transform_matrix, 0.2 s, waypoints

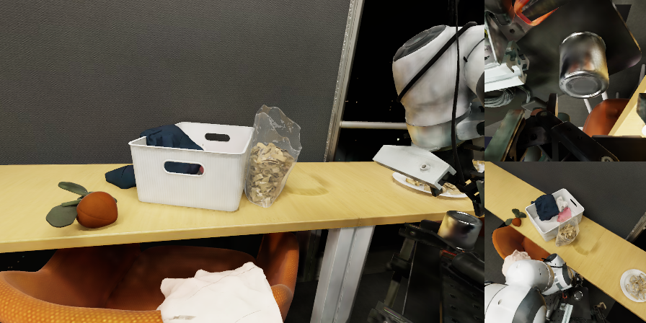R 298 -207 88, -35 -45 -82, 80 -59 -2, 81. Camera 346 421 292, 62 -72 -31, -74 -67 6
matrix: 0.481 0.805 -0.348 0.298 0.667 -0.593 -0.450 -0.207 -0.569 -0.016 -0.822 0.088; gripper: 0.081

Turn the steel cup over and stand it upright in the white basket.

matrix: 0.504 0.794 -0.341 0.293 0.658 -0.608 -0.444 -0.204 -0.560 0.000 -0.829 0.089
